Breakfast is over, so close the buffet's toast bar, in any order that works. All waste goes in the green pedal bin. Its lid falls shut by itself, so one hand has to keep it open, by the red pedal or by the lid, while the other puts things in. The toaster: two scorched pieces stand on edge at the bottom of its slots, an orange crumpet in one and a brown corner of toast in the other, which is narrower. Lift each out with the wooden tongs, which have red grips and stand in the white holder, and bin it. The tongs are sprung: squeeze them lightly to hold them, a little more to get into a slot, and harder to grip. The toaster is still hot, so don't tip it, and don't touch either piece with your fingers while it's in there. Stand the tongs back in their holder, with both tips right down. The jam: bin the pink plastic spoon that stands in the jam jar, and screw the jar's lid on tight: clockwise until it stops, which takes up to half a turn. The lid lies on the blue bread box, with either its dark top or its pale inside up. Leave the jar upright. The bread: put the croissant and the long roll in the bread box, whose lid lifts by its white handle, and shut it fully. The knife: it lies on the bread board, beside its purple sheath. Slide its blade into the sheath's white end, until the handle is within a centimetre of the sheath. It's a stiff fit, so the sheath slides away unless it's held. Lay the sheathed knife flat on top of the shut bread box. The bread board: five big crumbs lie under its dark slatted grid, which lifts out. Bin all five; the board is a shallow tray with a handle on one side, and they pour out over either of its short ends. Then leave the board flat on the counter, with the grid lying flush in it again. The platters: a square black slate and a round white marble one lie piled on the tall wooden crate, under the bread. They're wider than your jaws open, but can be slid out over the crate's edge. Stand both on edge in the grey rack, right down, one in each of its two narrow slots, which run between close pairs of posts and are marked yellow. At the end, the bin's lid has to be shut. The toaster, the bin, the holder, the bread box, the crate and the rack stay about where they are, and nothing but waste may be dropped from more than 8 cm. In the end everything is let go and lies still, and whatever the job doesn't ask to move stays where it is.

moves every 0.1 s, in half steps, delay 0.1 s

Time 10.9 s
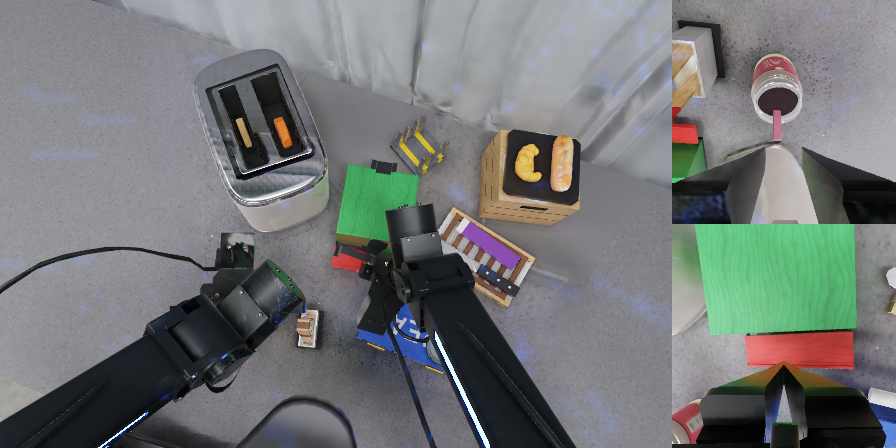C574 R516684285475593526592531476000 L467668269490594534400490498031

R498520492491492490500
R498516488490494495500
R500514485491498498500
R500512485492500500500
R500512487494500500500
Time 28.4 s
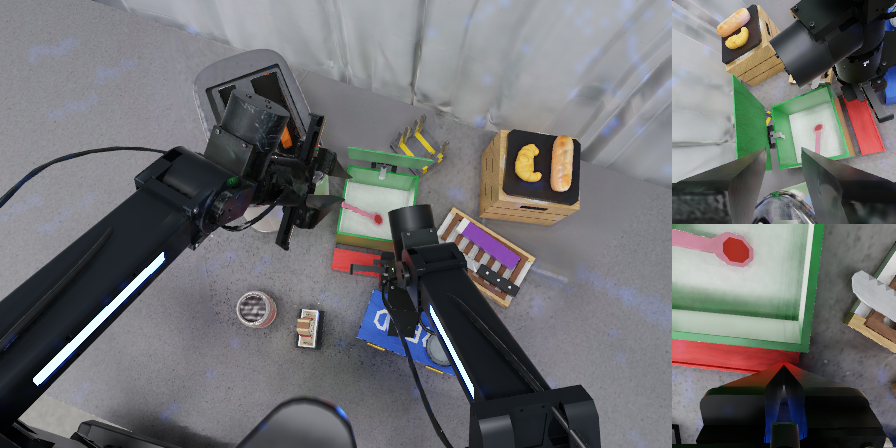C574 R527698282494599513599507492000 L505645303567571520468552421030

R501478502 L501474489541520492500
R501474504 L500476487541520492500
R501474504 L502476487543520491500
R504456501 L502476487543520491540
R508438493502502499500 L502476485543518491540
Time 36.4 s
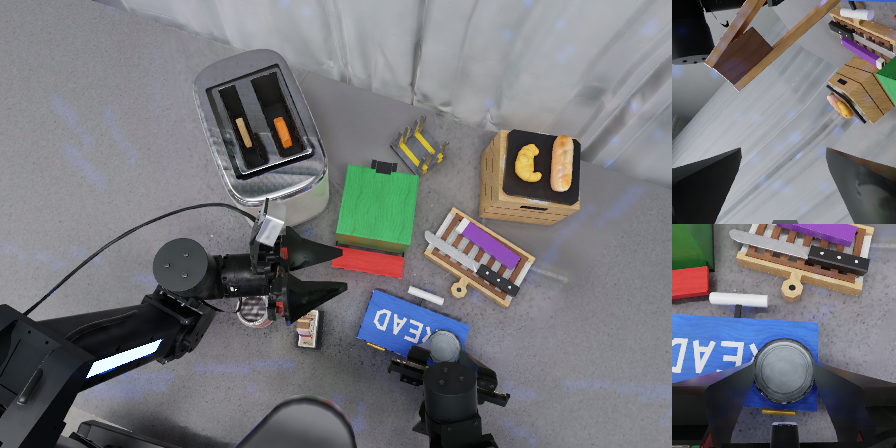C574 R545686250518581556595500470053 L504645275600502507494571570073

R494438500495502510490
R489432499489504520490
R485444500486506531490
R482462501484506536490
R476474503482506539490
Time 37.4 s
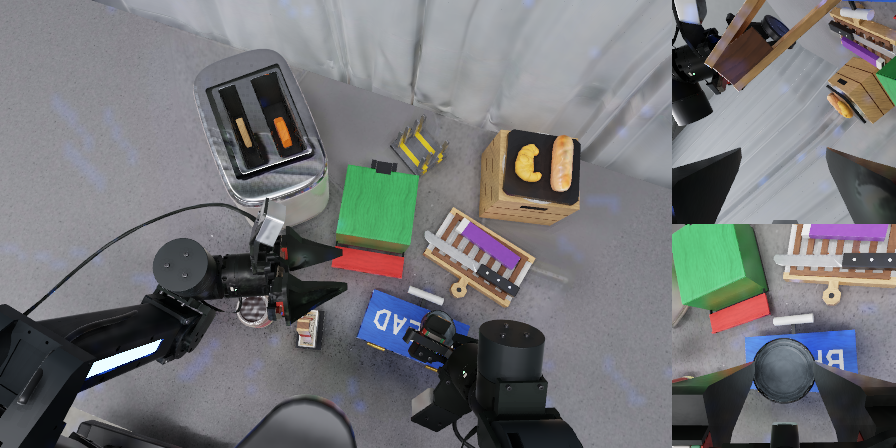C574 R538664258484588546584536460053 L504645275600502507494571570073

R466480519485508542490
R465480517485508542490
R464480519485508542490
R464480519486508544490
R464478519486508544490
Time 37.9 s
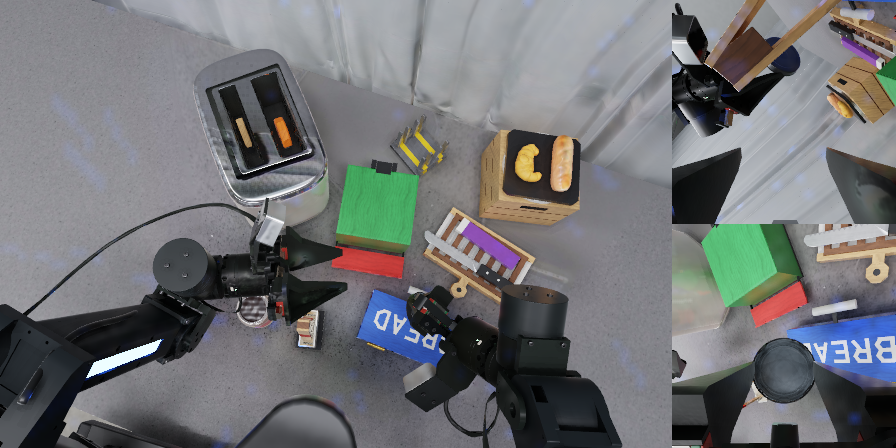C574 R531659264460583540567556451053 L504645275600502507494571570073

R464476519486508544490
R465476521486508544490
R466476520486508544490
R468474520486508544490
R466470520486508544490
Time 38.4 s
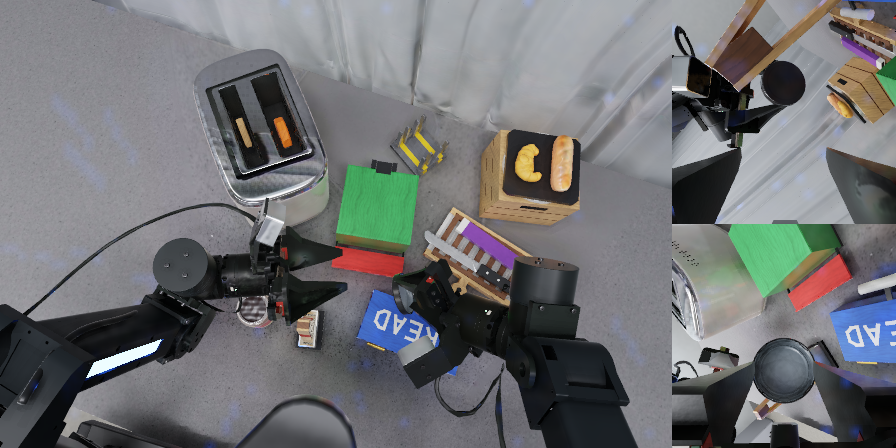C574 R524654269438570536543569442053 L504645275600502507494571570073

R467468522488508543490
R469468522488506543490
R471468521487506541490
R471468521487506541490
R475474516489506534490
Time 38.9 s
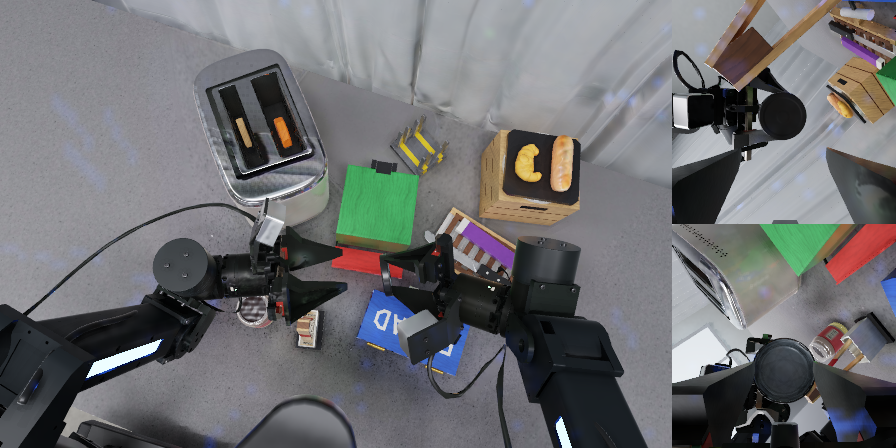C574 R518648275422551536517573434053 L504645275600502507494571570073

R481480512491504526490
R487490504492502517490
R492496500495500510490
R495500497497498505490
R495502497
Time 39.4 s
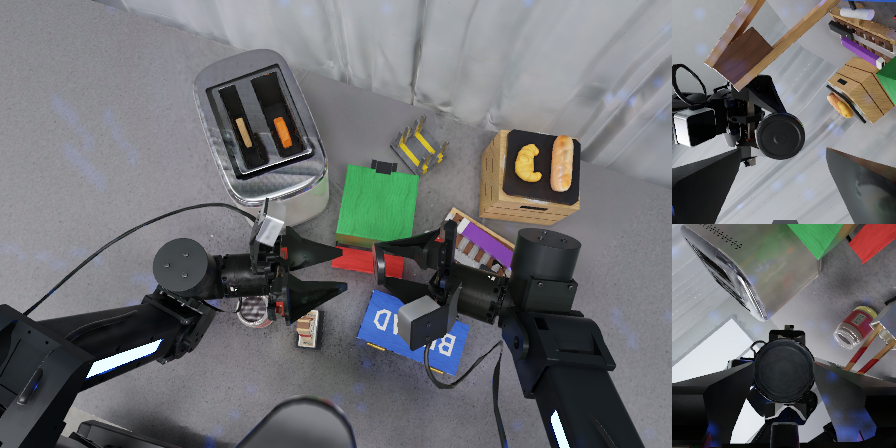C574 R516645277417541537505573431053 L504645275600502507494571570073

R495500497
R494500495
R494500495
R495500497
R495500497
R496500495
R494500495
R495500497
R495500497
R494500495 L518496505499498498500
R494500495 L531494507
R495500497 L527496507499498496500
R495500497 L522502504
R496500495 L522502504
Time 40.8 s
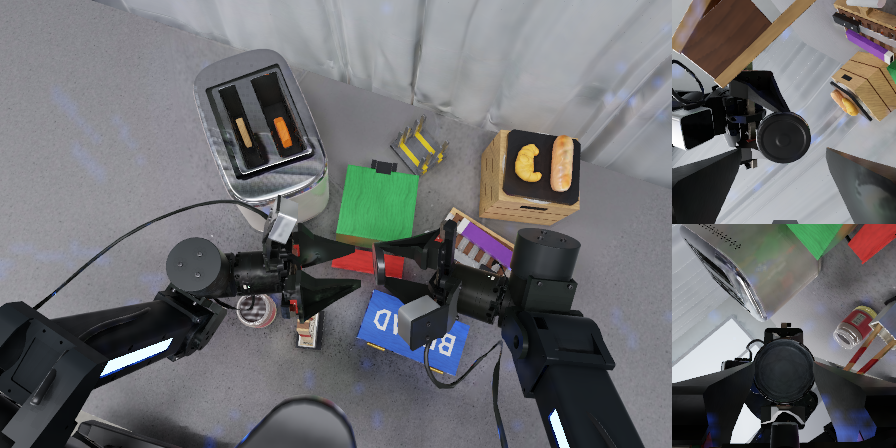C574 R516645277417541537505572431053 L508644276600500508494570571073

R497500497 L524502503
R495500497 L515504502
R495500497 L511508503
R497500497 L513506502
R495500497 L517506501
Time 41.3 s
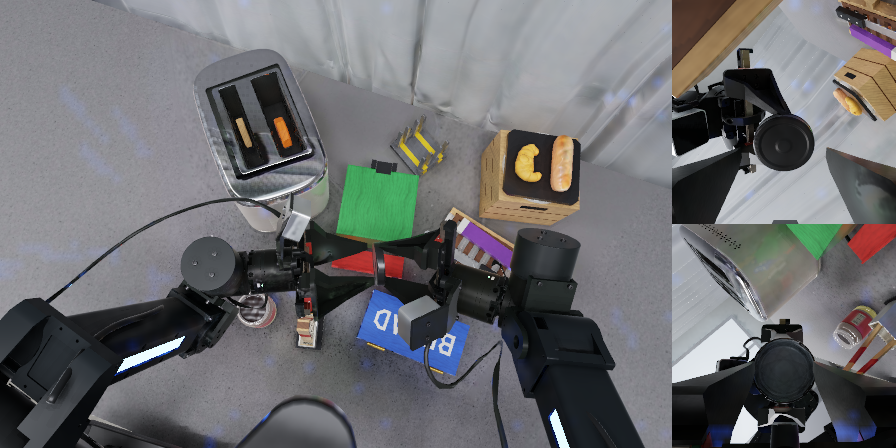C574 R516645277417541537505572431053 L513643276600500508495570571073

R495500497 L517506501
R495500497 L511508503
R495500497 L505508503
R495500497 L502508501
R495500497 L500508500496500501460
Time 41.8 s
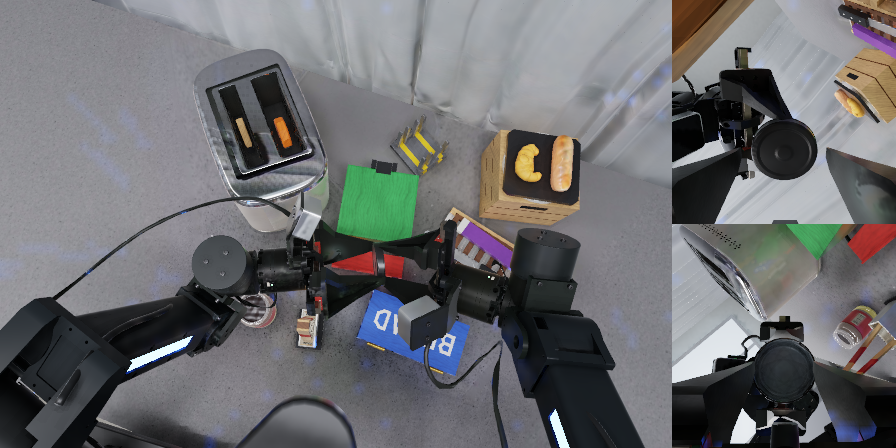C574 R516645277417541537505572431053 L515643276600500508495570571073

R495500497 L500508500496500501460
R497500497 L500506500498500501460
R497498497 L500506500498500501460
R497498497 L500506500498500501460
R497498497 L500506500498500501460
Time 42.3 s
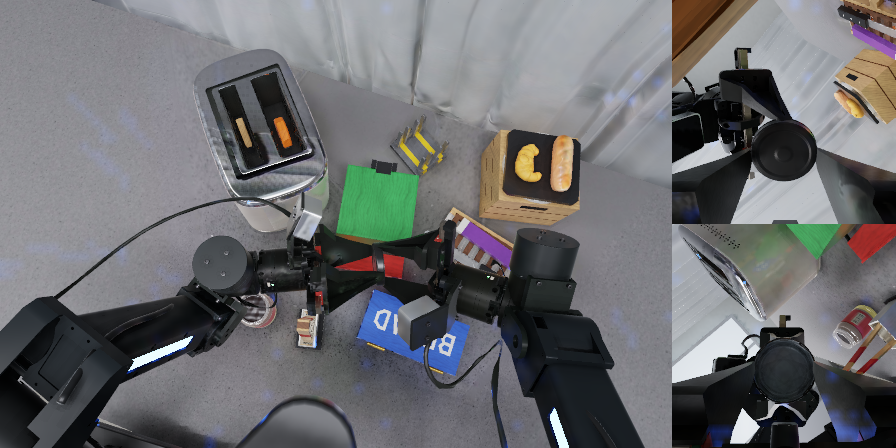C574 R515645277416541537505572431053 L515643276600500508495570571054

R497498497 L500506500
R497498497 L500504500
R497498497 L500506500
R497498497 L500506500
R497498497 L500504500
R497498497 L500506500
R498498499 L500506500
R498498499 L500504500
R498498499 L500506500
R498498499 L500506500
R498498499 L500504500
R498498499 L500504500
R498498499 L500506500
R497496497499500502522 L500506500
R497496497499498502522 L500504500
R514490490499500502518 L483504499
R541492492500504494500 L466504498499500502490
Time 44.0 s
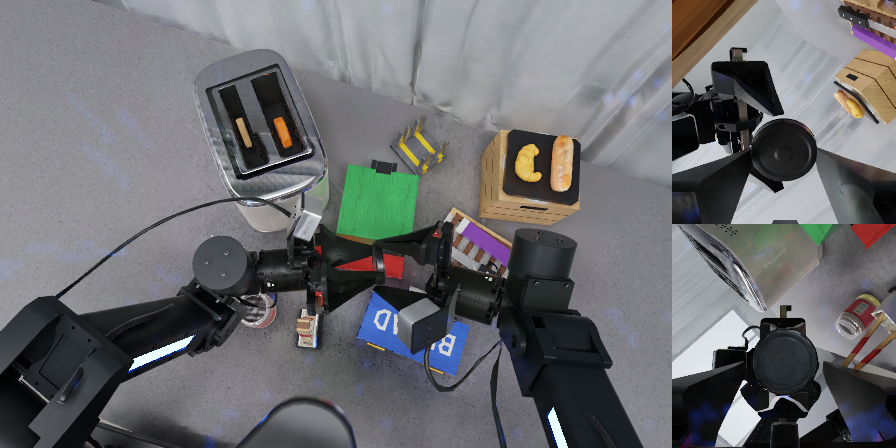C574 R514643276414537534504572430072 L515643276600500508494570571054

R552490493502506491500 L453498495501502510490
R547490490503504491500 L449492490503506518490
R532500495503504491500 L440494489505510530490
R519506501501504489500 L433500486505510538490
R512508505501504489500 L431506485506512540490
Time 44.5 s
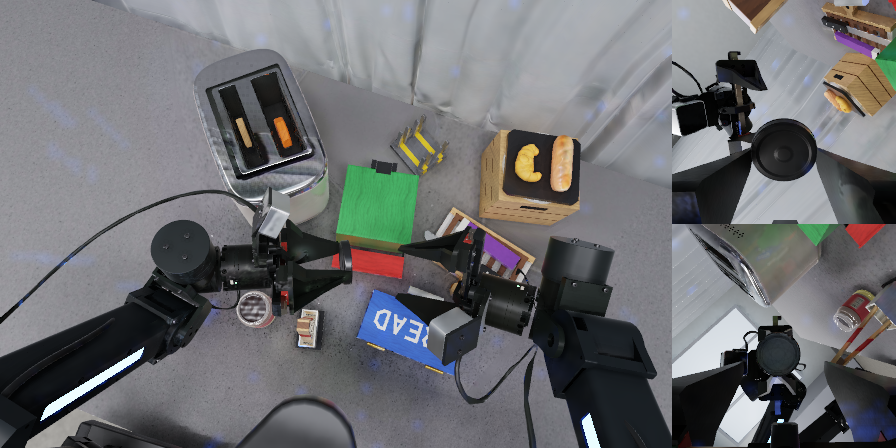C574 R521640273413536534503572430073 L503640276599512507487566574054

R512510505501504489500 L432512483504512541490
R512510505501504489500 L434518482504514543490
R512510507501504489500 L436518481506514540490
R512510507501504489500 L439524483506512540490
R512512507501504489500 L441528484506512542490
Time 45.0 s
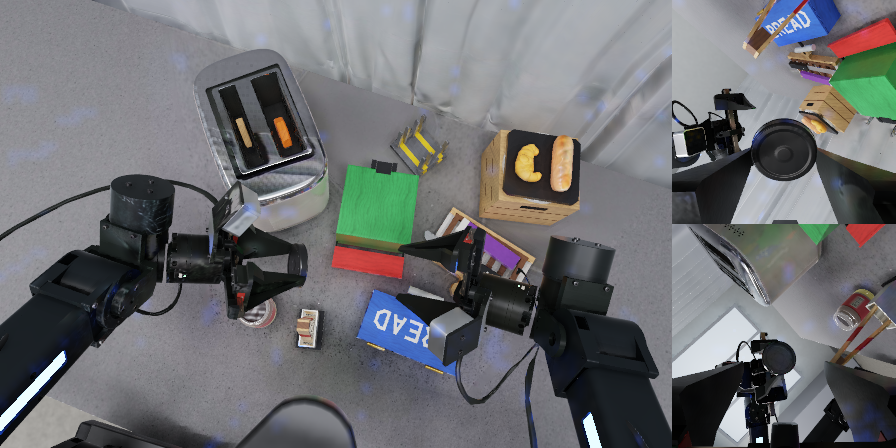C574 R521639273413536534503572430073 L488640275591541501474555580054

R512512505501506489500 L444530487508512541490
R512514507501506489500 L445532489508512539490
R512514507501506489500 L447536491506510540490
R512512507501504489500 L450536492506510540490
R512512507501504489500 L448542495505512538490
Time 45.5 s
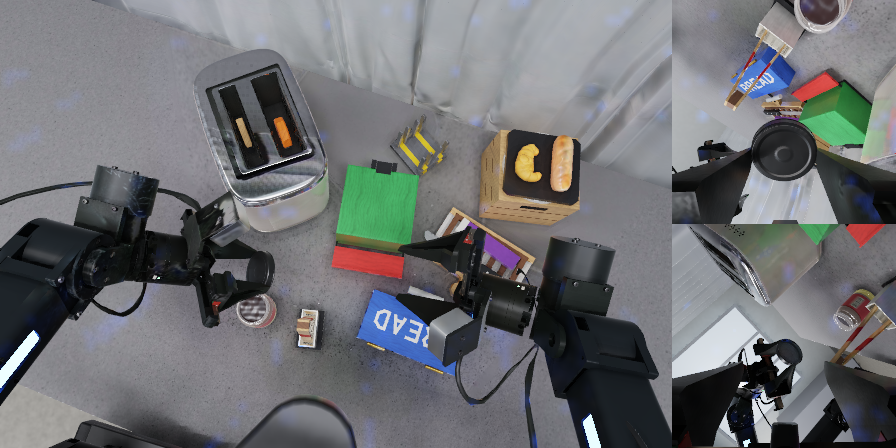C574 R521640273413536534503572431073 L475647274573568499466538586054

R512512507501504489500 L445546498505512538490
R512514505499506490500 L445554498503512539490
R512514505499506490500 L446556500503512537490
R512514507499506490500 L462538499501508523490
R512512507501504489500 L465542500501508523490
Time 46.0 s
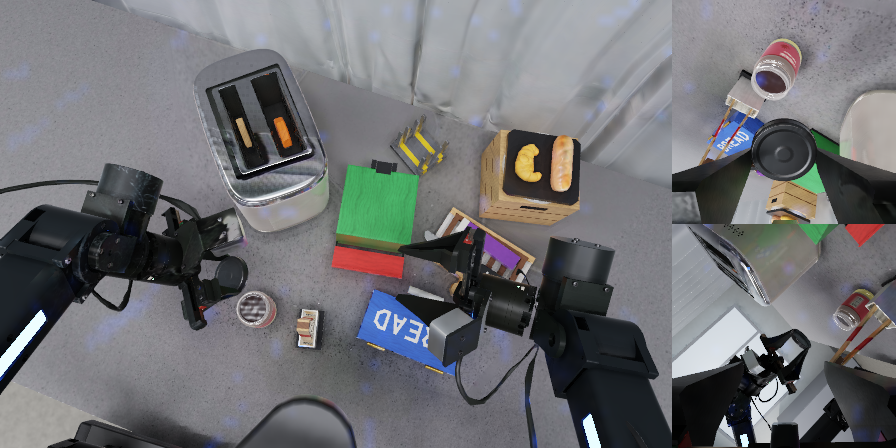C574 R521640273413536534503572430073 L463658275550587498465522591054

R512512507501504489500 L460554499500510527490
R512512507501504489500 L466548498499508523490
R512512507501506489500 L467548501499510523490
R512512507501506489500 L466558504499510525490
R512514505499506490500 L469554501501508523490
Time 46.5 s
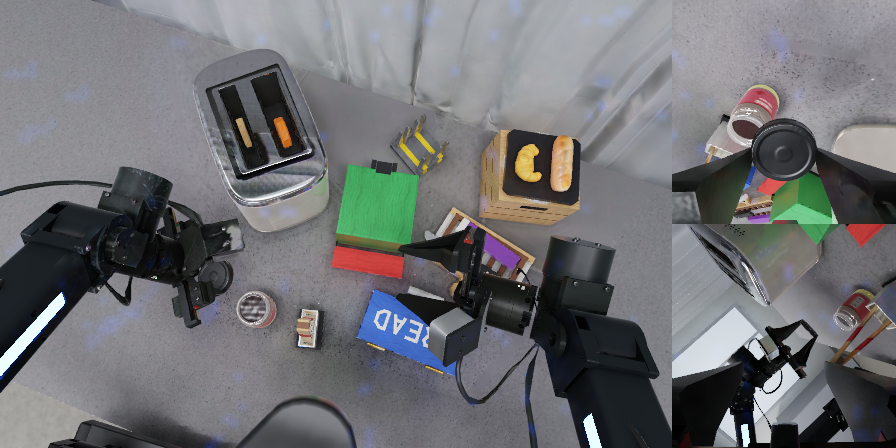C574 R521640273413536534503572431073 L455669276531595496469514594054

R512512505499506490500 L471556502501508523490
R512512505501504489500 L473564506501510525490
R512512507501504489500 L474564504499508523490
R512512507501504489500 L478562504500508521490
R512512507501506489500 L482560503500508521490
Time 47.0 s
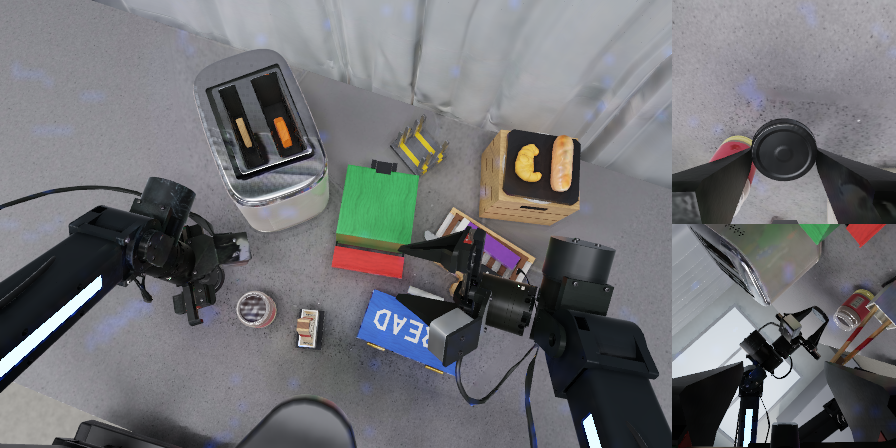C574 R521639273413536534503572431073 L448683278512599497474506596054

R512512507501506489500 L485556500499506519490
R512514507499506490500 L489536499499504511490
R512512507501504489500 L495530497497502505490
R512512505501504489500 L498532494
R512512507501504489500 L497532490497500503490
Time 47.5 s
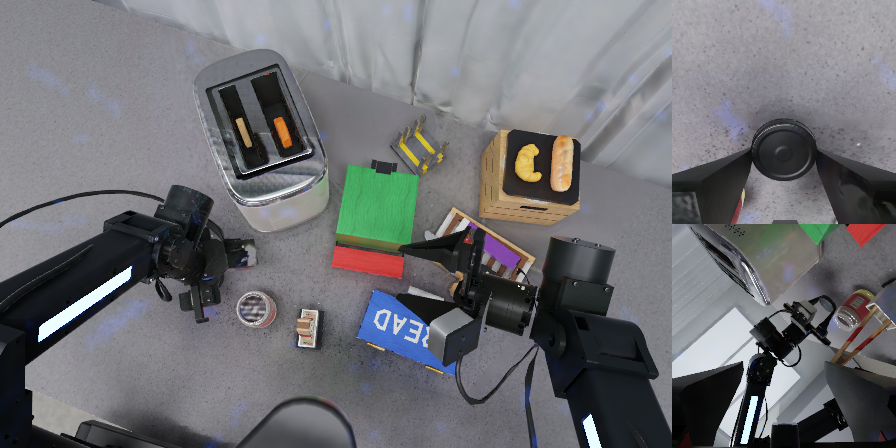C574 R521639273413536534503572431073 L446693280501600498478502598054

R512512507499506490500 L497526490
R512512507501506489500 L500518492
R512514507501506489500 L500518492
R512514505499506490500 L499518490
R512512505499504490500 L500520487
